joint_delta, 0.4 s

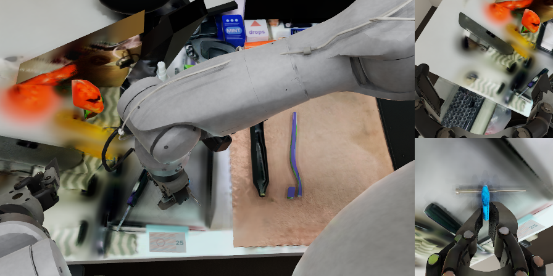R joints -11 -94 -20 -54 158 26 -61, 406 44 11, 0 0 -100, -100 -7 0, 7. L joints 89 -85 -94 -126 79 -8 -63, 459 251 222, 81 -11 -57, -14 -99 -1, 121. Camera 74 194 842, 41 -28 -87, -57 -82 0

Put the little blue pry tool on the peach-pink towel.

R530535546420516482435493
